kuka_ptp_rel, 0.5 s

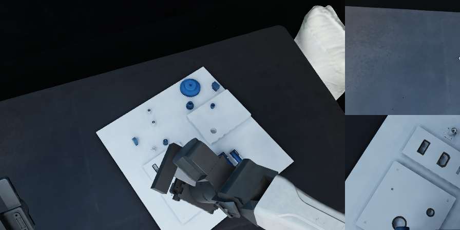R joints 29 83 58 -42 -3 -17, 255 -112 79, 32 24 -92, 72 -69 7, 13. L joints 0 71 69 -41 0 -1, 330 250 208, 73 0 -69, 1 -100 2, 74. Camera 148 7 755, 42 -18 -89, -37 -93 1

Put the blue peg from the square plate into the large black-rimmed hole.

R: PTP_REL {A1 1.46, A2 13.44, A3 17.21, A4 -17.43, A5 1.01, A6 -11.38}
R: GRIP(0.0)
